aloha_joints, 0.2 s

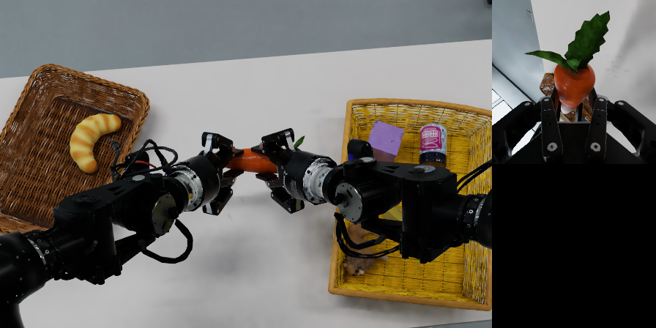R joints 95 -13 -27 78 59 -13 -1, 475 5 172, 49 50 -71, -78 -11 -61, 46. L joints -91 25 21 -84 -50 13 6, 477 48 175, 49 -50 -71, 80 -7 60, 31. Camera 99 56 1167, 35 -2 -94, -7 -100 0
[-1.590, 0.443, 0.375, -1.469, -0.864, 0.231, 0.107, 0.36, 1.662, -0.219, -0.479, 1.358, 1.034, -0.221, -0.013, 0.52]

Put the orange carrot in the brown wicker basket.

[-1.590, 0.443, 0.375, -1.469, -0.864, 0.231, 0.107, 0.00, 1.664, -0.221, -0.481, 1.355, 1.030, -0.212, -0.021, 0.74]
